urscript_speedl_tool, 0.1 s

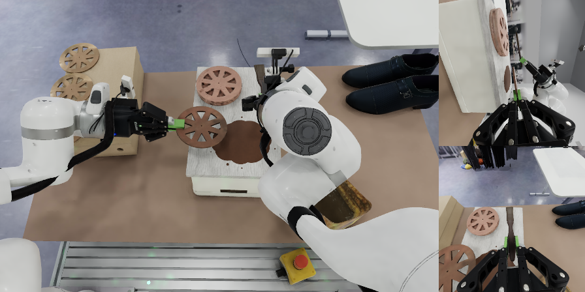R 86 638 472, -6 71 70, 100 1 7, 20. L -125 658 412, 99 15 -1, 15 -99 8, 6. Camera 869, -4 88 47, 100 4 0

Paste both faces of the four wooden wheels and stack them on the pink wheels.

speedl(in_tool([-0.050, -0.056, -0.122, 0.12, -0.59, -0.01]), a=5) # right
rq_move(255) # right
speedl(in_tool([0.060, 0.037, 0.032, -0.05, 0.32, -0.69]), a=5) # left
rq_move(255) # left
